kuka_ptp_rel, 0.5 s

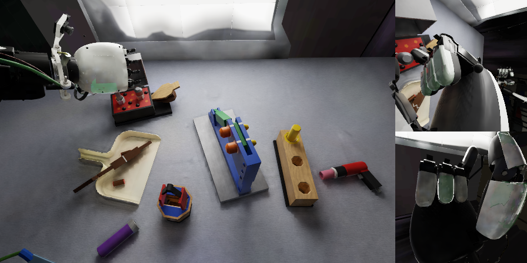R joints -82 -48 64 26 87 49, 408 -247 292, 15 54 83, -99 8 13, 22, tips 47 96 69, 48 48 71, 23 73 8, 36 71 -7, 49 71 -22. L joints 33 -69 106 76 -55 43, 586 239 110, 29 6 -95, 22 -98 0, 18, tips 28 -95 75, 28 -49 77, 18 -73 13, 35 -70 1, 50 -70 -13. Camera 166 30 500, 57 2 -82, -2 -100 -4

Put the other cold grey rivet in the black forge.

R: GRIP(28.5)
L: PTP_REL {A1 1.75, A2 -1.22, A3 1.20, A4 -1.98, A5 -0.38, A6 1.63}
L: GRIP(0.0)
